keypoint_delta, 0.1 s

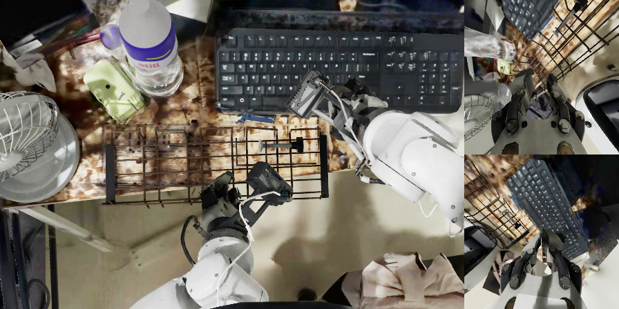R 166 1110 318, -31 79 53, 56 -30 77, 3. L -12 1187 192, -1 70 71, 65 55 -53, 23. Camera 1287, 0 98 20, 100 0 0

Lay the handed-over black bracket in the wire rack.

R477496503500489518499493508 L509498487506497503510486512
